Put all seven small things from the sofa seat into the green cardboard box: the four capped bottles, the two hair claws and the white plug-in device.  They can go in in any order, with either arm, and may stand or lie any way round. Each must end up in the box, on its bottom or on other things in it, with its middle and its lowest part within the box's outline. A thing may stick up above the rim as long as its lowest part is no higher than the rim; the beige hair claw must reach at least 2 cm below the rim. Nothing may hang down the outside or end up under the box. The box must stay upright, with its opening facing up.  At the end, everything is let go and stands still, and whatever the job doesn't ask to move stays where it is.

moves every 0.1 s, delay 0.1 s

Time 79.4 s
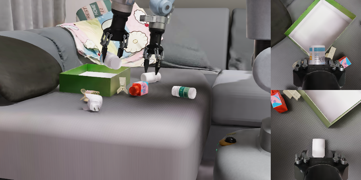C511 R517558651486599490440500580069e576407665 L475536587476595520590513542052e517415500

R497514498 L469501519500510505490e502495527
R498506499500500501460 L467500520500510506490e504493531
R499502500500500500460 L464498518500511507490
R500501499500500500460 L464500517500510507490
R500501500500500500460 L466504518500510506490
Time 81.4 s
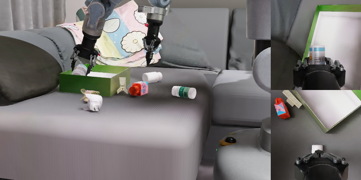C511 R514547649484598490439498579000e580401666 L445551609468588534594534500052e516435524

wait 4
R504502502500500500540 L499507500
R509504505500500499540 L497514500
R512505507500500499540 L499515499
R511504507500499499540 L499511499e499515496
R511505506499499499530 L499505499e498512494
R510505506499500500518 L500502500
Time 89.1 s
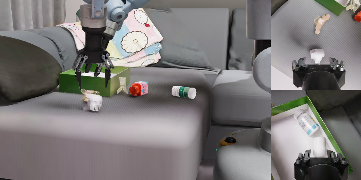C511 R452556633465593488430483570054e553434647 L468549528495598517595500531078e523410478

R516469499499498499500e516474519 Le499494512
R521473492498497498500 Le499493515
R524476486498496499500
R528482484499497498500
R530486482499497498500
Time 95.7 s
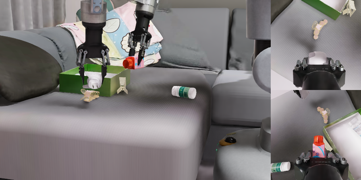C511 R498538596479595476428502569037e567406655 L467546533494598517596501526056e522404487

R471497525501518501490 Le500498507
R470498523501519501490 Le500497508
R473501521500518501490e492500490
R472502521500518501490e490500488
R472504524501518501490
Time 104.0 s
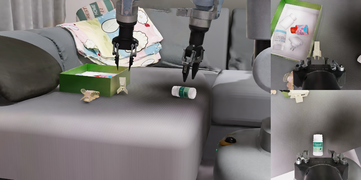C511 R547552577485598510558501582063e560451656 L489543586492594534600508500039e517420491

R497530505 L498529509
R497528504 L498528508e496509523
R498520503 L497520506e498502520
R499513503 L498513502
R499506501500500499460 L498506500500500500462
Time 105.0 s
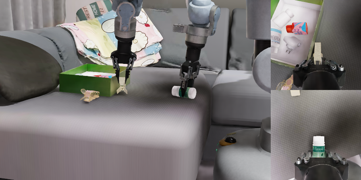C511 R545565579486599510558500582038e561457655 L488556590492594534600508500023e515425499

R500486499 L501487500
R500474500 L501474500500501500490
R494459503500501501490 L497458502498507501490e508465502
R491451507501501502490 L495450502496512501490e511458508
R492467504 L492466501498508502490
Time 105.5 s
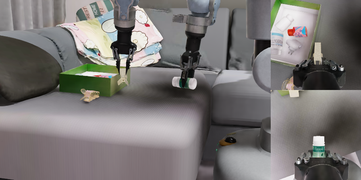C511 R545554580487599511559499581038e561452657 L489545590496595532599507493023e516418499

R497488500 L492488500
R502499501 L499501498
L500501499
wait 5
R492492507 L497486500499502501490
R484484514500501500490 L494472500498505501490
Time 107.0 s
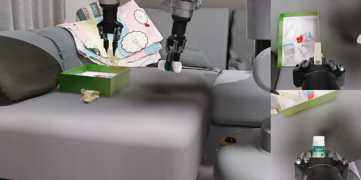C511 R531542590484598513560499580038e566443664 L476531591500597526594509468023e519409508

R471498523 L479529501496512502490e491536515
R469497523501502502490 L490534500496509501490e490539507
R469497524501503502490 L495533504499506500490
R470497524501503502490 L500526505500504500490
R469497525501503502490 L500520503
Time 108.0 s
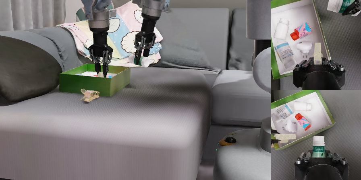C511 R503540614480596518565499576038e571443669 L470551590502598519586508450028e514430514

R470499524501502502490 L500498503e499506495
R470498524502502502490 L498489497500499500500e498502488
R470497524502503502490 L497481492501497499500
R470499524501503502490e497507497 L492480483500496499512
R470502525501502502490e497510497 L490484478499495498512
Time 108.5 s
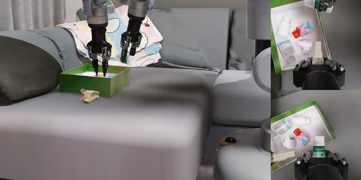C511 R489539625479595521568499574038e569443668 L468547587502598519588508453034e514429510

R473509523501502502490 L489490473499494498518
R473512522 L487493471499493498512e499504476
R477519520501502501490 L488497469499493498517e499508476
R481525518501503501490 L489498474500493498512
R491519510 L493499484499496498508
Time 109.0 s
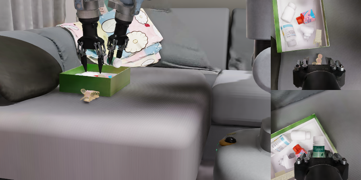C511 R476544635476594523570500572038e567447665 L463543573503598518593503463059e514429500

R496519506 L492501486499497499506
R496520502 L492503484499496499500
R499524501 L492504481499496499500
R499514502 L494502488
R500509501 L497504493500498499500
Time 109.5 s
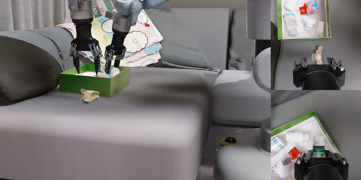C511 R474554638477594524570500571038e565452662 L459544566504598517595501469067e514430497

R499509500 L497507493
R500511499 L496508492499498499500
R500509500 L496506493
R500506500 L498503496e500507496
R499505500 L500504499e500508496
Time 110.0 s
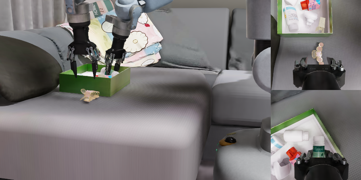C511 R474557638477594524570500571038e565453662 L458547562505599516596500471067e514432496

R499505499 L500505501
R499505500 L500506500
R500505500 L499505500
R500504500 L499503501
R500503499 L499501501
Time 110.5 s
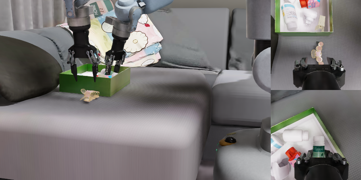C511 R474559638477594524570500571038e565454661 L458549562506598517596499472067e514434495

R499502500
R499502500
hold
hold
hold
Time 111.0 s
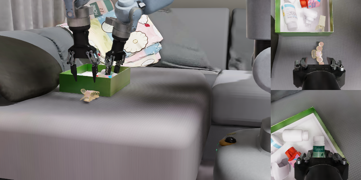C511 R474559638477594524570500571038e565454661 L458550562505598517596500471067e514435496

hold
L501512503
L501525505
L503531505
L502528503
R500500500501500501514 L500520502
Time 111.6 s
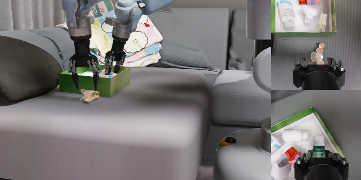C511 R473559638477594524570500571038e565454661 L459558564505598516596499471067e513440499

R500500500501500501511 L500513501
R501500498500500500509 L499506500500499500460e500508498
L499502500500499500460e500505496
L500500500501499500460
L499500499500500500460
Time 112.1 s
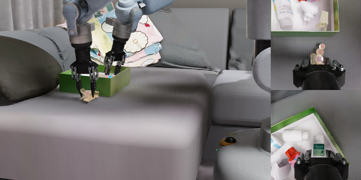C511 R473559638476594524570500571047e565454661 L459563565505598517596500472042e513445500

L500500498500500500460
L500500500500500500460
R504488498
R508476497
R511467501499500501513
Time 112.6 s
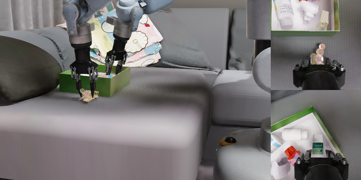C511 R475557638477594525571499571047e566453662 L459563565505598517596500472042e513445500

R514466507499500501513
R515470509500500500509
R516465511500499500517 L500487500
R519459516500499501516 L500474500
R518454521500500501525 L499458504501499500490
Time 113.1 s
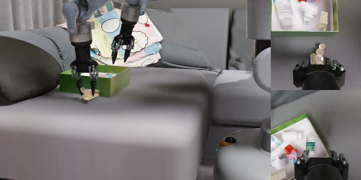C511 R483541643477594524571499571068e573445671 L459560565506599516596499472042e513443499

R518455519500499500517 L502451509503497500490
R509472510500499501511 L501468509502498501490e501487488
R502490503 L501489504e500499494
R500500498 L504501502
L502501500
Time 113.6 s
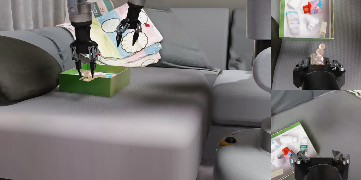C511 R489527649476594524570500571089e582438678 L459546567504598518597500475042e514436495

hold
hold
L502491510501499499490
L504482520502498499490
L506481532503497500490
L507486535503496500490
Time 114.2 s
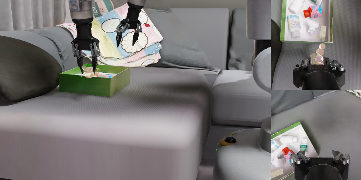C511 R489527649476594524570500571089e582438678 L460542571505598520597500477042e514435496

L510492537503496500490
L509494537503496500490
L510495537503496499490
L509495537504495499490
L507495536504494499490
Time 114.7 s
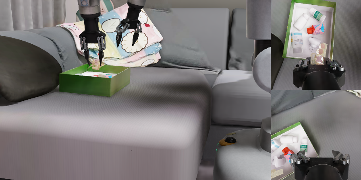C511 R489527649476594524570500571089e582438678 L464538590503597525599500485042e513436503

L507496535503495499490
L508498537503495500490
L508499537504495500490
L509504535504495499490e503504523
L507508534503495499490e504504526
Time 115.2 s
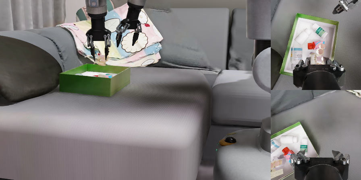C511 R489527649476594524570500571089e582438678 L467537608502595531600500495042e514440512

L504517526501497500490
L503524521501497500490
L502524511
L502519506
L499512502
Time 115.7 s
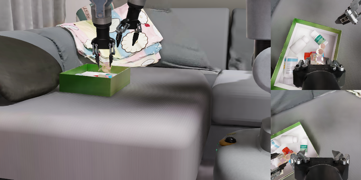C511 R489527649476594524570500571089e582438678 L470546618500594534600500500042e515445521

L499510501
L499505500500499500514e501496504
L499503500500499500511e500494503
L498500499500500501509
hold
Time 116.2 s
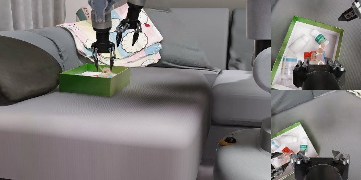C511 R489527649476594524570500571089e582438678 L469549619500594534600499501050e515446522

hold
hold
hold
L501489493500500500506
L502479485500500500506
L503465478500500500517
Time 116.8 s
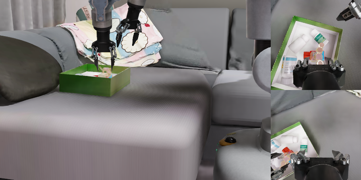C511 R489527649476594524570500571089e582438678 L470547617500594534600500501054e515443519

L508459476500501500514
L510455475501501500530
L509457472500501501523
L505476481499501501515e504469485
L503493494e502487498
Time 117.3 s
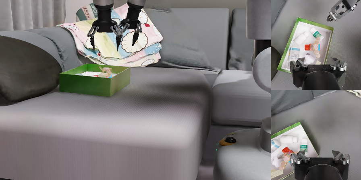C511 R489527649476594524570500571089e582438678 L472527605500594535600500501088e514427505

L503503499
L502501500
hold
hold
hold
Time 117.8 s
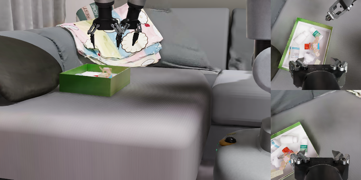C511 R489527649476594524570500571089e582438678 L473527604500594534600500500090e515424504

hold
hold
hold
hold
hold
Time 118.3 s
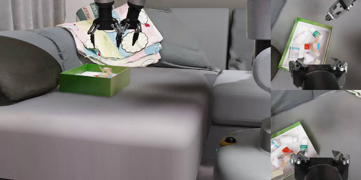C511 R489527649476594524570500571089e582438678 L473527604500594534600500500090e515424504

hold
hold
hold
hold
hold
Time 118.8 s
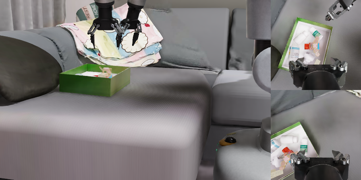C511 R489527649476594524570500571089e582438678 L473527604500594534600500500090e515424504

done
